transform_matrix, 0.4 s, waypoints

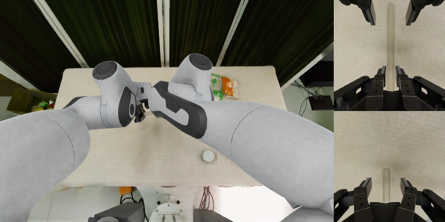R 506 64 144, -7 30 -95, -98 -22 0, 52. L 483 160 142, 3 -17 -98, -97 -23 1, 17. Camera 207 28 863, 38 4 -92, 9 -100 0
right matrix: 0.210 -0.975 -0.068 0.506 -0.928 -0.221 0.300 0.064 -0.308 0.000 -0.951 0.144; gripper: 0.052
left matrix: 0.224 -0.974 0.033 0.483 -0.959 -0.226 -0.170 0.160 0.173 0.007 -0.985 0.142; gripper: 0.017

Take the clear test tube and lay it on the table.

right matrix: 0.203 -0.977 -0.065 0.505 -0.932 -0.213 0.294 0.063 -0.302 0.001 -0.953 0.144; gripper: 0.008
left matrix: 0.225 -0.974 0.034 0.483 -0.959 -0.227 -0.170 0.159 0.173 0.006 -0.985 0.142; gripper: 0.000
